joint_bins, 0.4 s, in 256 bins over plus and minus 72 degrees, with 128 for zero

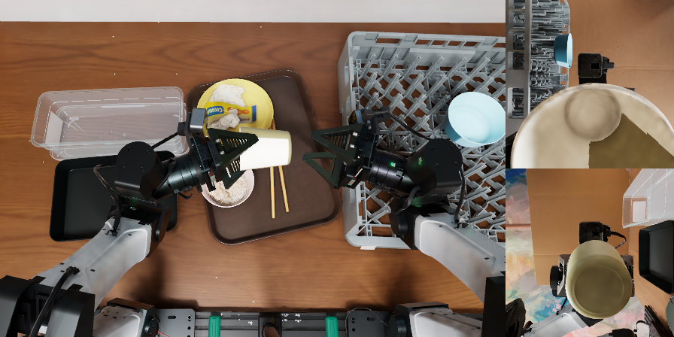R joints 6 84 27 58 -68 92, 299 -67 229, 30 95 0, -2 1 -100, 90. L joints -12 81 25 54 58 -91, 297 44 227, 36 -93 -1, 2 0 100, 73. Camera 62 37 789, 34 0 -94, 1 -100 0

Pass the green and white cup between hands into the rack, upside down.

139 130 130 127 139 128 246 128 128 128 128 128 128 89
